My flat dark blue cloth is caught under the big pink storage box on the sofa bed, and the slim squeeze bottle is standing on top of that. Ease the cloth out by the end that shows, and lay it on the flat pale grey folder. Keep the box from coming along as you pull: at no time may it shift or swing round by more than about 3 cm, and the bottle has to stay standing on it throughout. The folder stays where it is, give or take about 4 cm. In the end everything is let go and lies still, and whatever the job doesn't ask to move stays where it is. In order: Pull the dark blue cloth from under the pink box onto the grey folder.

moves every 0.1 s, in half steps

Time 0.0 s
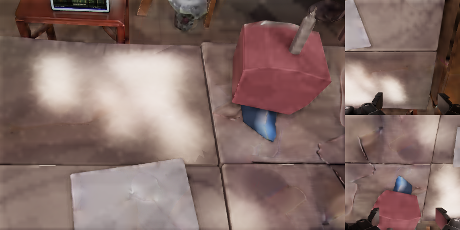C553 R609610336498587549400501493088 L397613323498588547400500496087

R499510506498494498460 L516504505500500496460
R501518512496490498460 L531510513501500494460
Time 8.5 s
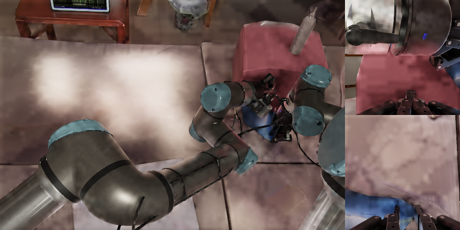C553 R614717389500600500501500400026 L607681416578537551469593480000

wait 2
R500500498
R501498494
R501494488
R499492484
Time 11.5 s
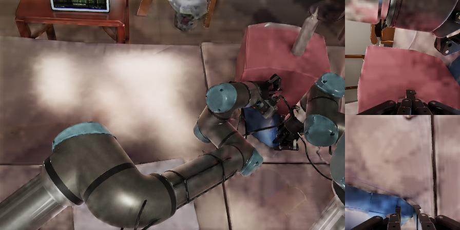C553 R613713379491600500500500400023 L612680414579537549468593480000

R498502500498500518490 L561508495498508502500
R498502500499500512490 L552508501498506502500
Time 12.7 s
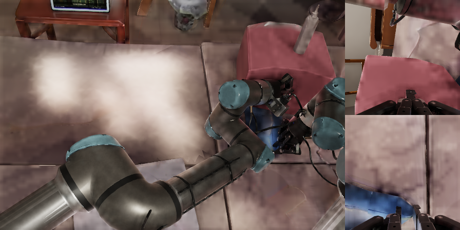C553 R613713375484599500500499400021 L621680415580538547467592481000

R496496459 L500508500
R496496472 L500504500
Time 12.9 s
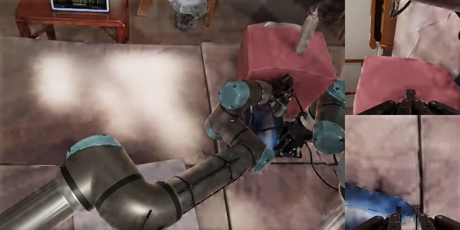C553 R612713372484599500500499400021 L621681415580538546467592481000

R499498484
R501498490
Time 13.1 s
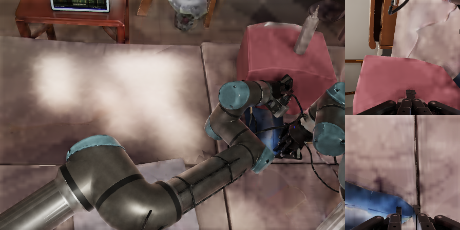C553 R612713371484599500500499400021 L621681415580538546467592480000

R501498494
hold
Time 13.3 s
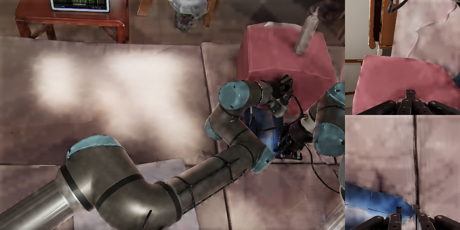C553 R612713370484599500500500400021 L621681415580539546467592480000

hold
hold
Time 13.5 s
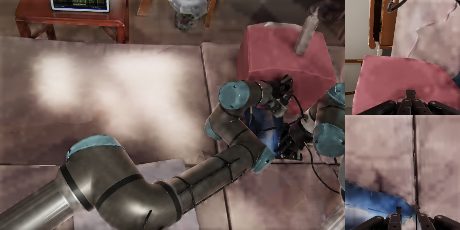C553 R612713370484599500500500400020 L621681415580539546467592480000

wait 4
R498500496
R499500488
R496500472
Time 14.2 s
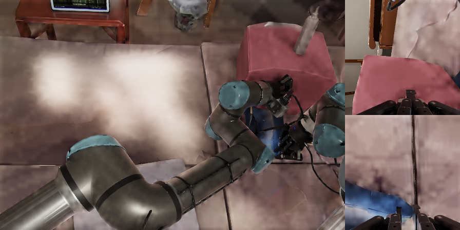C553 R612712370484599500500500400020 L621681415580539546467592480000

R496498457
R495498447
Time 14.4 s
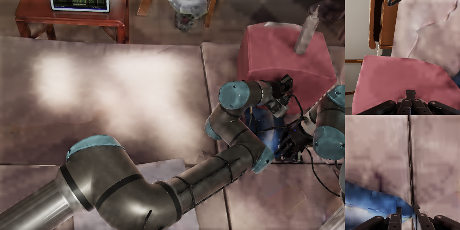C553 R612712367484599500500500400020 L621681415580538546467592480000

R495498441
R495498437498500498490
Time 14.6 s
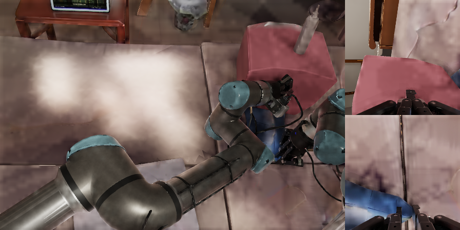C553 R611712364484599500500500400020 L621681415580538546467592480000

R496498435
R496496435
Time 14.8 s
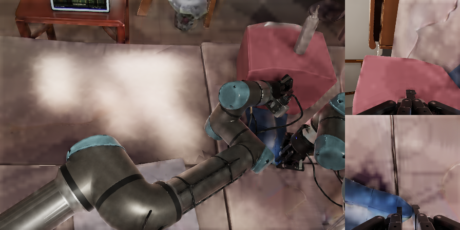C553 R611712360485599499500499400019 L621681415580538546467592480000

R496496433
R496494433
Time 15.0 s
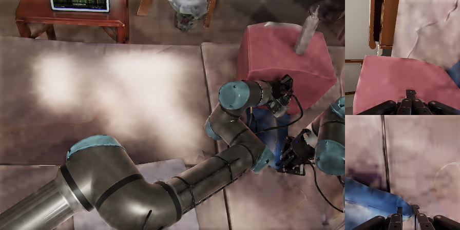C553 R611712356485599499500499400018 L621681415580538546467592480000

R496492431
R496488431
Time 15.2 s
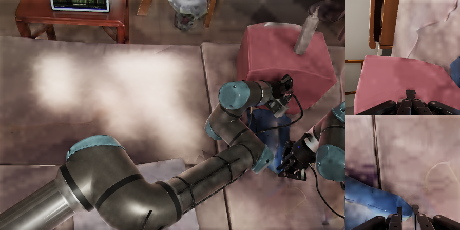C553 R611711352485599499500499400018 L621681415580538546467592480000

R496484429
R498474430
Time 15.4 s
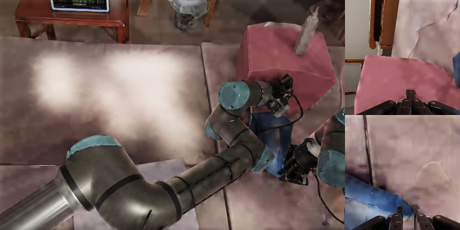C553 R610710348485599499500499400017 L621681415580538546467592480000

R498464428
R500444430
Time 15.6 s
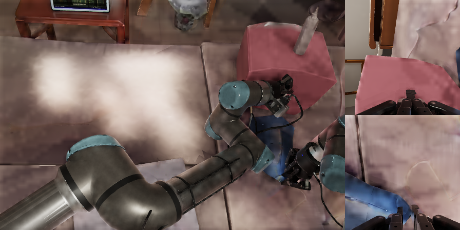C553 R610708344485599499500499400017 L621681415580538546467592480000

R500426430
R500404434
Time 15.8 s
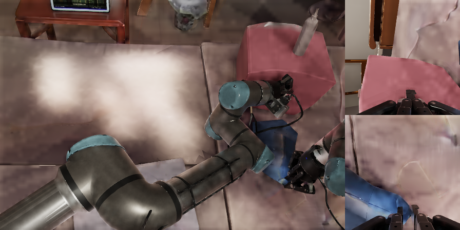C553 R610704340485599499500499400017 L621681415580538546467592480000

R500386436
R499398448
